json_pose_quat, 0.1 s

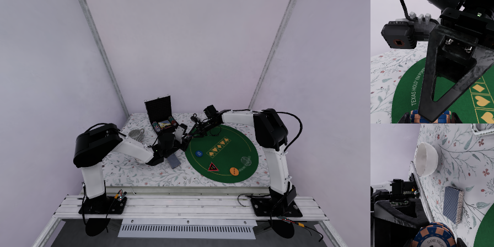R 336 -21 139, -27 87 -40, 32 -31 -89, 41. L 319 -4 145, 75 -65 -15, -65 -76 0, 38. Camera -162 2 651, 77 2 -64, 1 -100 -1
{"right": {"position": [0.336, -0.021, 0.139], "rotation": [0.545, -0.810, -0.215, 0.023], "gripper": 0.041}, "left": {"position": [0.319, -0.004, 0.145], "rotation": [0.228, 0.710, -0.264, 0.611], "gripper": 0.038}}

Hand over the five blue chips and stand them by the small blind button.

{"right": {"position": [0.333, -0.021, 0.137], "rotation": [0.550, -0.806, -0.214, 0.032], "gripper": 0.027}, "left": {"rotation": [0.228, 0.711, -0.264, 0.611], "gripper": 0.027}}
